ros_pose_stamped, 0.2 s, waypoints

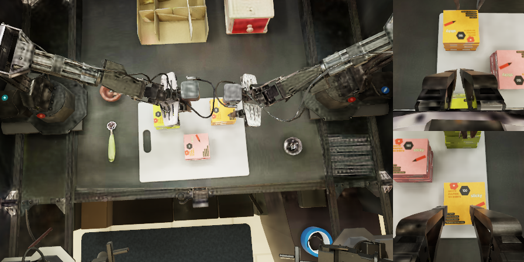R -66 -106 104, 0 55 -84, 100 1 0, 31. L -51 21 103, 1 -59 -81, -100 -2 0, 4. Camera -312 13 1002, 20 -1 -98, -5 -100 0
right_pose: {position: {x: -0.0662, y: -0.1058, z: 0.1040}, orientation: {x: -0.673, y: -0.681, z: -0.204, w: 0.202}}
right_gripper: {position: 0.0314}
left_pose: {position: {x: -0.0507, y: 0.0210, z: 0.1029}, orientation: {x: 0.678, y: -0.666, z: 0.220, w: 0.218}}
left_gripper: {position: 0.0038}

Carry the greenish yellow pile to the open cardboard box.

right_pose: {position: {x: -0.0701, y: -0.0519, z: 0.1082}, orientation: {x: -0.666, y: -0.679, z: -0.217, w: 0.217}}
right_gripper: {position: 0.0316}
left_pose: {position: {x: -0.0556, y: 0.0790, z: 0.1011}, orientation: {x: 0.682, y: -0.670, z: 0.210, w: 0.203}}
left_gripper: {position: 0.0032}
